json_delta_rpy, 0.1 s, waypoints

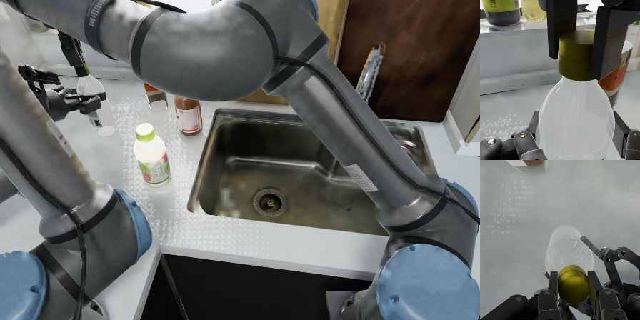R 551 346 404, 0 0 -100, -94 -34 0, 30. L 554 346 328, 86 -39 -34, -41 -91 0, 64. Camera -163 -34 840, 68 0 -74, -1 -100 -1

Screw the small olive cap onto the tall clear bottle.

{"right": {"position": {"x": 0.2, "y": 0.1, "z": 1.7}, "rotation": {"roll": 0.0, "pitch": 0.0, "yaw": -4.6}, "grip": 0.01}, "left": {"position": {"x": -0.2, "y": -0.5, "z": -0.2}, "rotation": {"roll": 0.1, "pitch": 0.0, "yaw": 0.0}, "grip": 0.27}}
